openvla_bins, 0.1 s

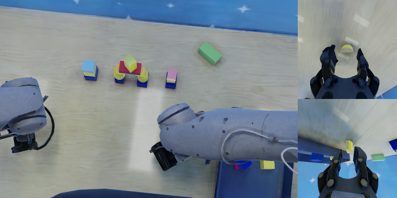R 139 78 991, 29 6 96, -50 -85 20, 35. L -332 92 990, -32 32 89, -31 -92 22, 62. Camera 1020, 0 -23 -97

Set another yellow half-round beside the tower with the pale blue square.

128 127 122 128 130 155 84 127 129 131 128 128 128 132
